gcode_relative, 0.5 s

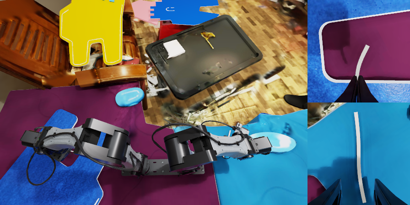R 84 -313 55, 33 -19 -93, -52 -86 0, 41. L 79 438 80, 12 23 -97, 87 -49 -1, 3. Camera -104 29 838, 48 1 -88, -2 -100 -2

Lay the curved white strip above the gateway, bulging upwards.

T1 G91 G1 X-0.1 Y0.0 Z-0.4 A-0.1 B-0.1 C-0.3 S40.5
T2 G91 G1 X-44.1 Y33.8 Z-9.3 A0.0 B0.1 C1.5 S0.0
